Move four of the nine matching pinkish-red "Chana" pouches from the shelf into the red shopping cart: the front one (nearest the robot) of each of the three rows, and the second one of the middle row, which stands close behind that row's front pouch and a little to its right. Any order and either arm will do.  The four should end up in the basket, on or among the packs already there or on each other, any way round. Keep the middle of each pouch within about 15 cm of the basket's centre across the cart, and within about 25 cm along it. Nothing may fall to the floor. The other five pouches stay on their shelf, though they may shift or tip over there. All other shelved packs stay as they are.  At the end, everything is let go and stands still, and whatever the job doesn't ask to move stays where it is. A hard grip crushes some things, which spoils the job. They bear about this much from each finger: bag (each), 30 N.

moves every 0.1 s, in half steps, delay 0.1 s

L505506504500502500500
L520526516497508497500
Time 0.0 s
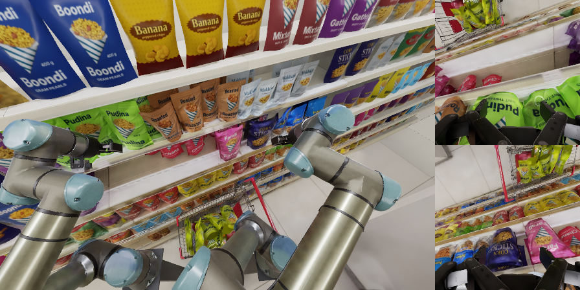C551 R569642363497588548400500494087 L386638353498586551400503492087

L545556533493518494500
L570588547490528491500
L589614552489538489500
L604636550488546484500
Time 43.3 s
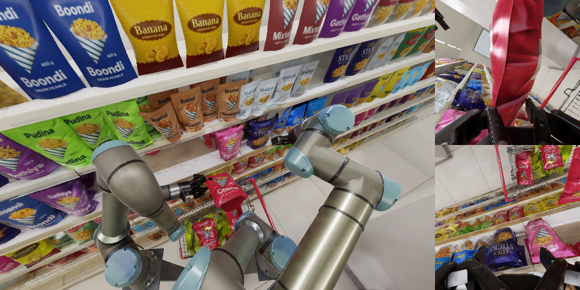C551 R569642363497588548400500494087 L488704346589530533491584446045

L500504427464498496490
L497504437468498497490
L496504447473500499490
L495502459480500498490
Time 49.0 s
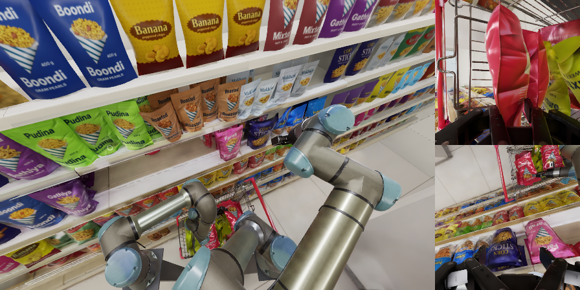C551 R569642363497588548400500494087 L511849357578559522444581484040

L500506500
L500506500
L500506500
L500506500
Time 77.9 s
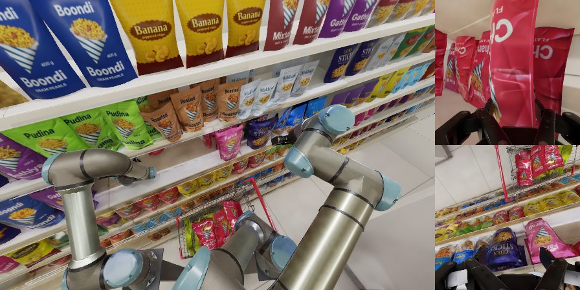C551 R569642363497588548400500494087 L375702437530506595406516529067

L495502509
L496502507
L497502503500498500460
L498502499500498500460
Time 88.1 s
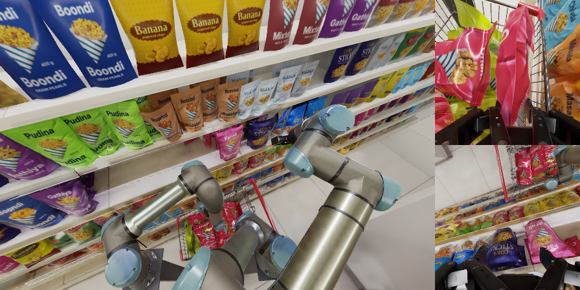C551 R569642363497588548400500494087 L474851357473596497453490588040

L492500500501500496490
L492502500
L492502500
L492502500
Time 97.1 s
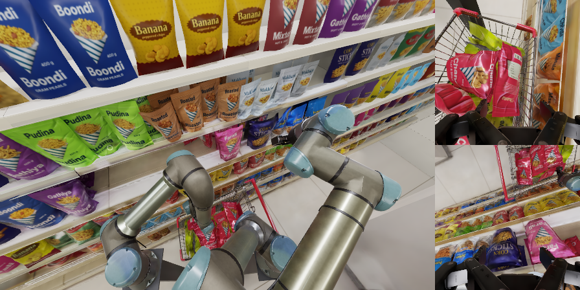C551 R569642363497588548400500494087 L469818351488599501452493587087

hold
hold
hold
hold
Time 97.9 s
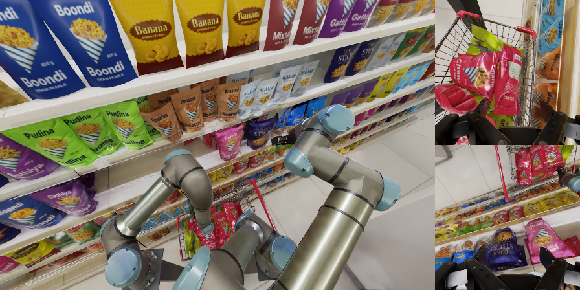C551 R569642363497588548400500494087 L469818351488599501452493587087

hold
hold
hold
hold
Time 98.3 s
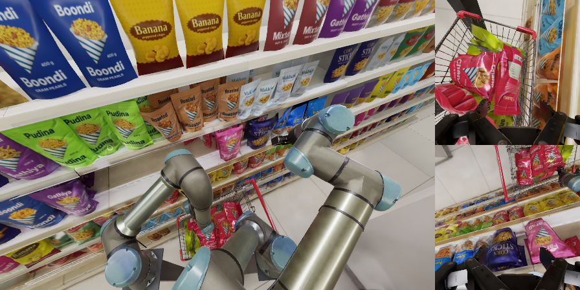C551 R569642363497588548400500494087 L469818351488599501452493587087

done
